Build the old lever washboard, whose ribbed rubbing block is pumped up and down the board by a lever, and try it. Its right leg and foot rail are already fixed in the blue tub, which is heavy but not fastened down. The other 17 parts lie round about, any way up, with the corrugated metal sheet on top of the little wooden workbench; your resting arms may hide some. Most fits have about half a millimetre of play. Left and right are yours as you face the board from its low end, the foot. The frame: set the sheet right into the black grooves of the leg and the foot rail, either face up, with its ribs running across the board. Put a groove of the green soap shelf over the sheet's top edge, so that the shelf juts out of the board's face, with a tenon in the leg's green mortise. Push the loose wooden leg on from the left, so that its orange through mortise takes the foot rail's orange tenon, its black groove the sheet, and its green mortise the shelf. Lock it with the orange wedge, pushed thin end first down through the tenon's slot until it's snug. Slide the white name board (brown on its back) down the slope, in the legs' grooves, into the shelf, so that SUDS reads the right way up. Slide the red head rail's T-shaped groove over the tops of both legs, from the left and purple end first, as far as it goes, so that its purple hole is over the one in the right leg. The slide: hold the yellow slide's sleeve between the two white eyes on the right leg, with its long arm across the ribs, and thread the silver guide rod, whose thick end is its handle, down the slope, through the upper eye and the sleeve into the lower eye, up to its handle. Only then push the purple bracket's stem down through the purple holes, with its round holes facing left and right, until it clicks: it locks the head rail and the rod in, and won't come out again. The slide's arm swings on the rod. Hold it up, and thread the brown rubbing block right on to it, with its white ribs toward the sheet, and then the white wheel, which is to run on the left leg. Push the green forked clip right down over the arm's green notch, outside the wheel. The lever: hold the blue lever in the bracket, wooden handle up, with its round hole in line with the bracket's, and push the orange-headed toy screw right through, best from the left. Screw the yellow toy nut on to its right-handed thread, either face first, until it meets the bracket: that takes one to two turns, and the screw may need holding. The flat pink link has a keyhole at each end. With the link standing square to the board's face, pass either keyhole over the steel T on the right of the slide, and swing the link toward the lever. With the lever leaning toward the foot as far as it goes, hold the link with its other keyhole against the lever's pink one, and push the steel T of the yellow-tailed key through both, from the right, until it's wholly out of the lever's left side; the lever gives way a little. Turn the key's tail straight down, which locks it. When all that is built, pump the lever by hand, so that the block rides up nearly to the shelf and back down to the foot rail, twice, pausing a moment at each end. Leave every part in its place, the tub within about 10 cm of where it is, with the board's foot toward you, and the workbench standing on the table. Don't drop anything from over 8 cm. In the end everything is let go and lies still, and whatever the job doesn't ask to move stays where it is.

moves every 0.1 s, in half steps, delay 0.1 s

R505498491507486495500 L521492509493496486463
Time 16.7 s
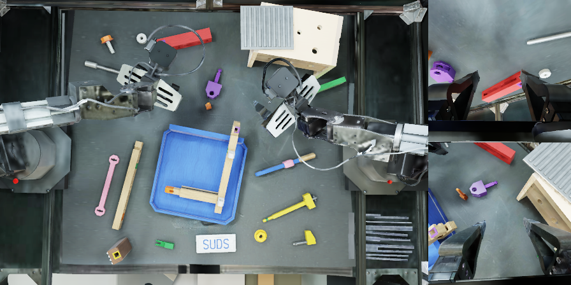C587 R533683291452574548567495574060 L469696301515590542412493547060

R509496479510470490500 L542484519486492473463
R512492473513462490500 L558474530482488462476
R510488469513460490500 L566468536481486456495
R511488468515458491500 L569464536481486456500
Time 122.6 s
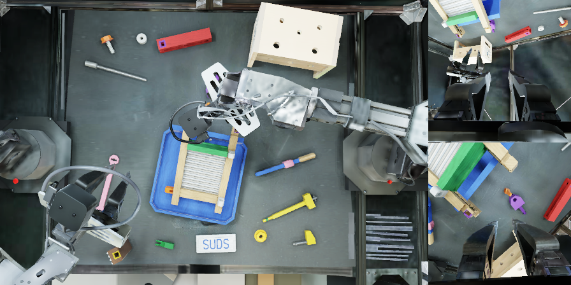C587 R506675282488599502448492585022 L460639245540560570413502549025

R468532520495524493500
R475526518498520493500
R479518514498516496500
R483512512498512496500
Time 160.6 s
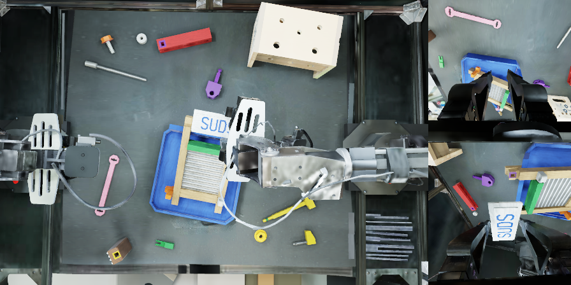C587 R507658267481592535483532407047 L437653250524597500501499600020

R497558554507502501490
R497542542506502499490
R498546534506502499490
R497548529506500499490
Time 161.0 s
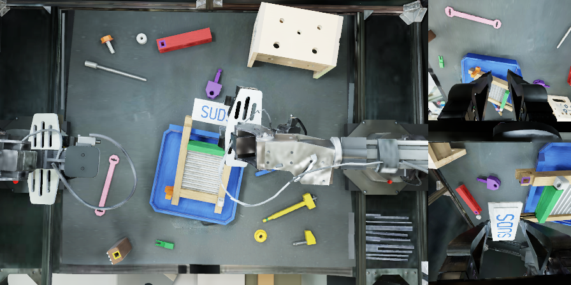C587 R507666274482591537482534408047 L437653250524597500501499600020

R497552529
R498544527506500499490
R498530519
R497526513
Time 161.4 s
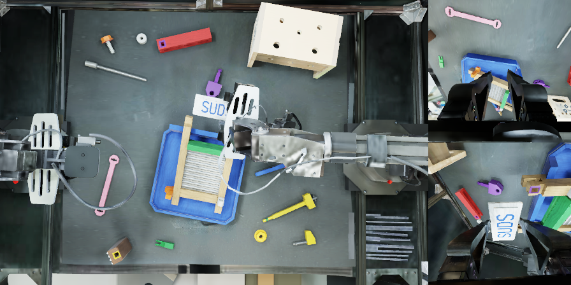C587 R507674278482590539482536408047 L437653250524597500501499600020

R498524509
R498524509
R496520507
R498518506503502500490
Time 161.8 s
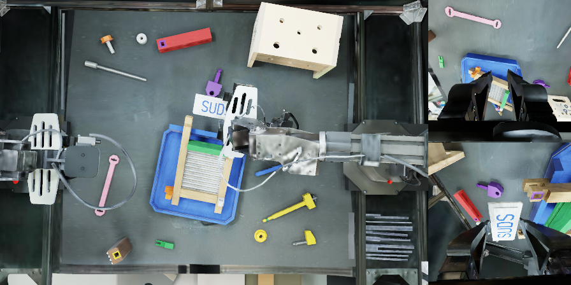C587 R507677279482590539482536409047 L437653250524597500501499600020

R498518506
R498518506
R497514503
R497508503
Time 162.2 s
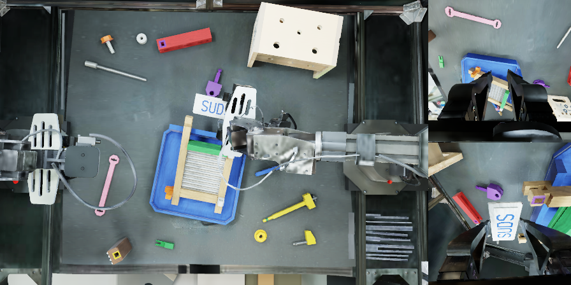C587 R507680279482590540481536409047 L437653250524597500501499600020

R497504503
R497502503
R500502503
R499502502
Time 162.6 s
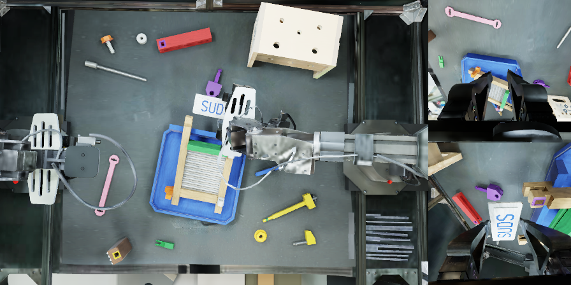C587 R507681279482590540481537409047 L437653250524597500501499600020

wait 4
R498500496
R498500490500498500490
R496502489
R496502486
R497502487
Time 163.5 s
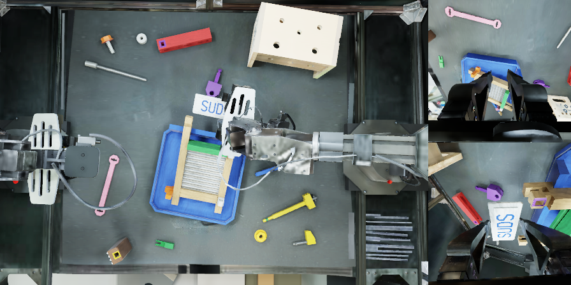C587 R507681279483590541481537409047 L437653250524597500501499600020

R498500490
R498500496
R498500496
hold
R498500496
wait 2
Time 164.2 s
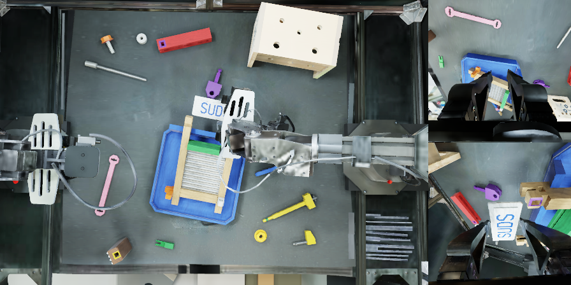C587 R506681278482590540482537409047 L437653250524597500501499600020

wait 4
R500500497
R498500496
R499502494
R498502493
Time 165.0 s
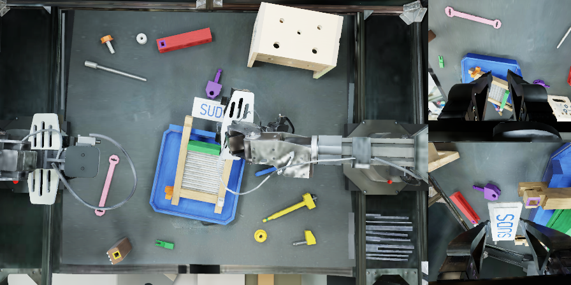C587 R506682277482590540482537409047 L437653250524597500501499600020

R498502490
R499506489
R497506485
R497506485
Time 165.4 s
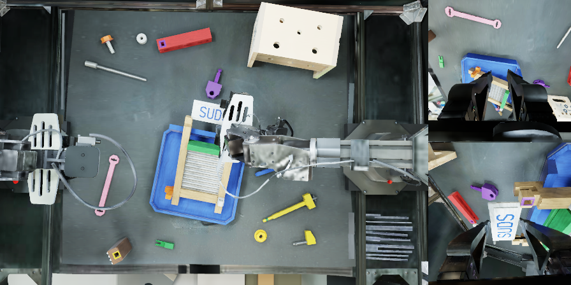C587 R506682276482590540482537409047 L437653250524597500501499600020

R497506485
R497506485
R499504486
R499504486
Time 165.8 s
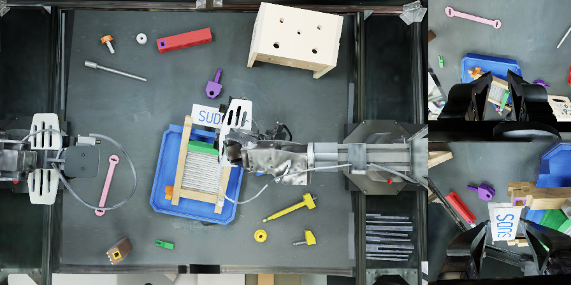C587 R505683273482590540482537409047 L437653250524597500501499600020

R499504486
R497506485
R497504487
R497506485
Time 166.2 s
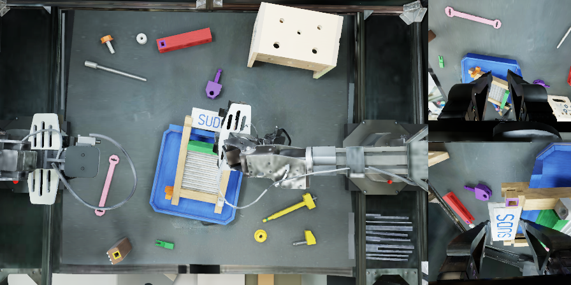C587 R505684271482590540482537409047 L437653250524597500501499600020

R497504485
R499504489
R499502492
R501500496
